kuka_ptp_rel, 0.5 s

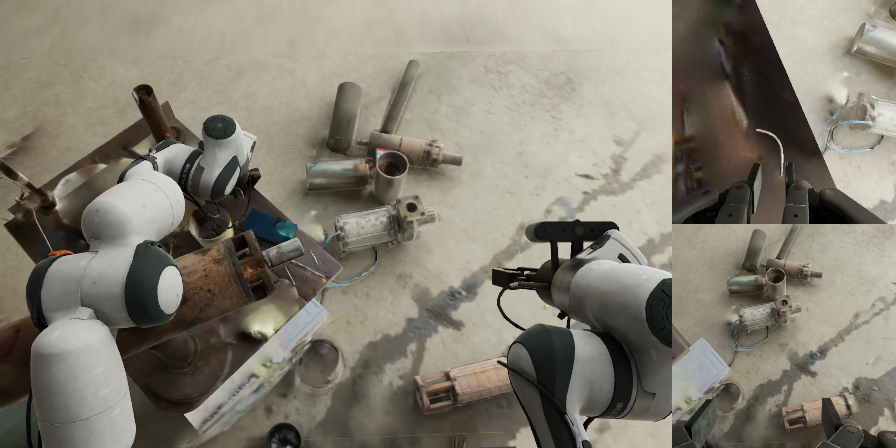R joints -2 -64 -10 -163 -6 127 -6, 348 -364 390, 47 1 -88, -2 -100 -2, 89. L joints 4 51 -14 -85 23 140 -43, 738 221 29, 13 6 -99, 36 -93 -1, 24. Camera 71 -13 1158, 44 -3 -90, -3 -100 1

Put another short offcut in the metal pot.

L: PTP_REL {A1 -0.12, A2 0.59, A3 0.17, A4 0.26, A5 0.07, A6 0.35, A7 -0.06}
L: GRIP(23.8)
